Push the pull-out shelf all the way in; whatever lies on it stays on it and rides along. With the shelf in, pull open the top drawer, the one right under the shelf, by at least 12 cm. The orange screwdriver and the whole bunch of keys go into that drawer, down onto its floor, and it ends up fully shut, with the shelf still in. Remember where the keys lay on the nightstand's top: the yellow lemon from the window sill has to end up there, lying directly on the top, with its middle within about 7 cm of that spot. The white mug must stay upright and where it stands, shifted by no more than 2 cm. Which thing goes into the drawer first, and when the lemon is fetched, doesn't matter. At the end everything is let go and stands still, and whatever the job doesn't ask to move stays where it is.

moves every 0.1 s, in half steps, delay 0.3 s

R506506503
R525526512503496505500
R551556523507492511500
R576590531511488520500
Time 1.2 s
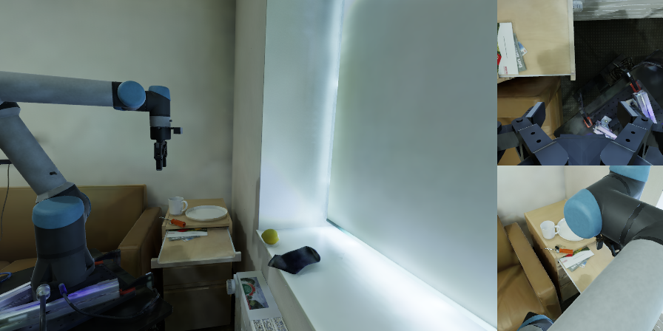C508 R413541487499600501517501401085

R594620533515488522500
R605648529521486525500
R610672523527484524500
R606690511533484525500
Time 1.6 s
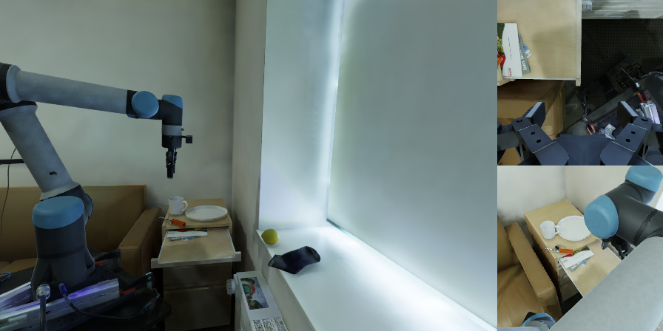C508 R423551491492599506522507403085

R597702499537486521500
R581708487540488520500
R561706480542490514500
R542696476543492510500
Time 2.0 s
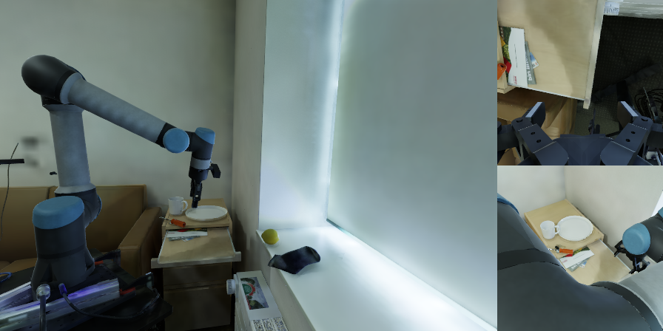C508 R443581495477595521528528408085

R524680473542496506500
R508660473540498504500
R495636475536500501500
R487608480531502498500
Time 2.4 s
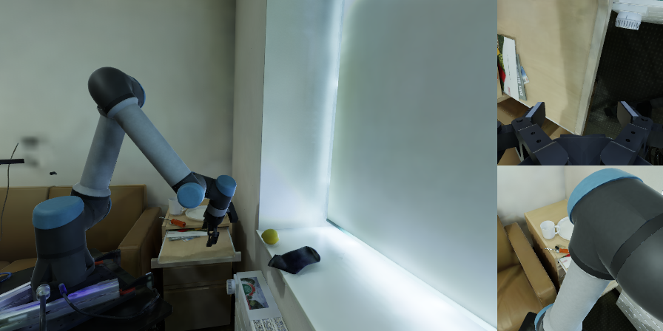C508 R456617492468584543531553421085

R486580486522502499500
R487548492512502500500
R490522497
R492506499
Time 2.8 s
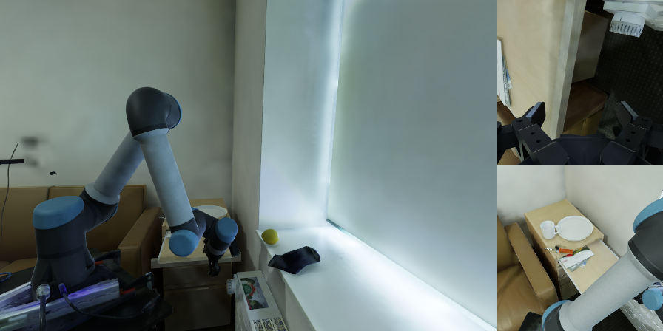C508 R457638488468574559532567433085

R492502499
R494502499
R496502499
hold
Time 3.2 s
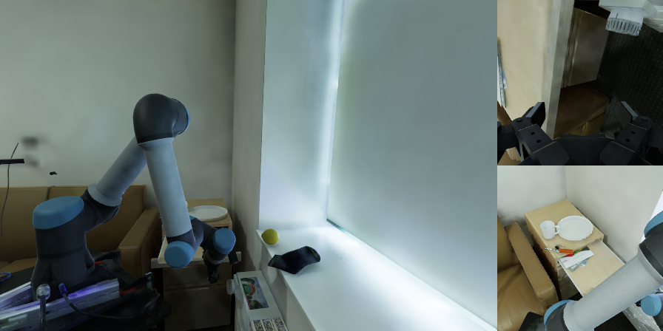C508 R456644487469571563532570436085

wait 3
R497506506500500500460
R496510514500500500460
R495510520500500500460
R495506522500500500460
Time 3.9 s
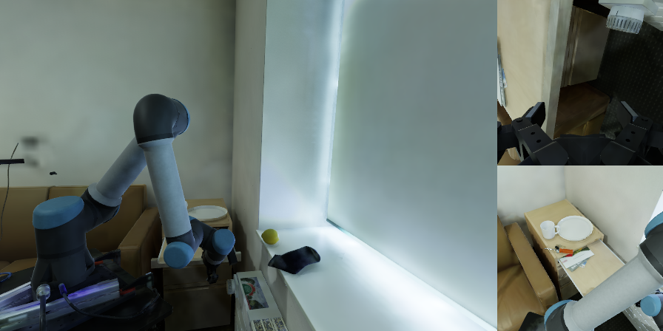C508 R455644487469571563531570436084

R497502522500500500460
R497500524500500500460
R497500524500500500467
R497500524500500500483
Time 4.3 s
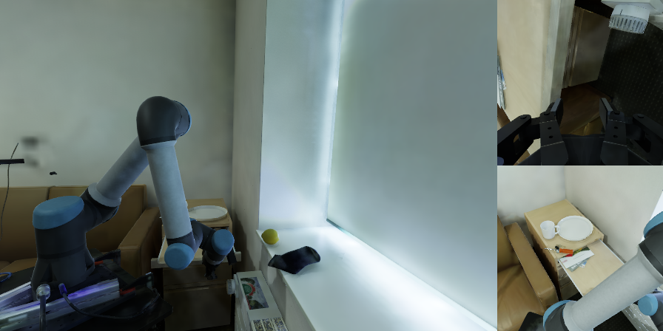C508 R454646490469571563531571436039

R497500524
R497500524
R497500524
R497500524
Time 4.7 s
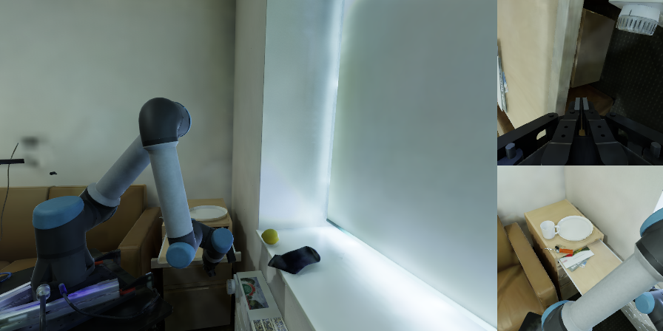C508 R453646494469571564531571436001

R498500528502498500499
R498500530
R497500534504498501499
R495500536506500501499
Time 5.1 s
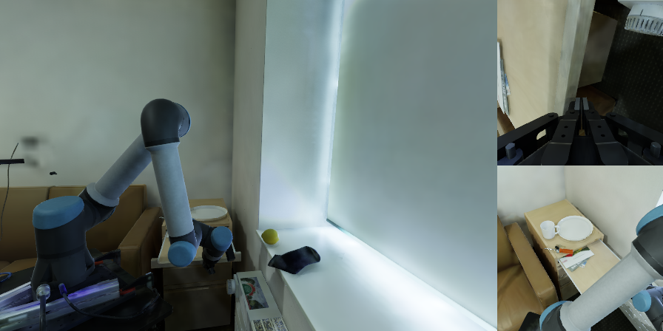C508 R452646498469571564530571436001

R495500536506500503499
R495500536506498503499
R495500536
R495500538506498501499
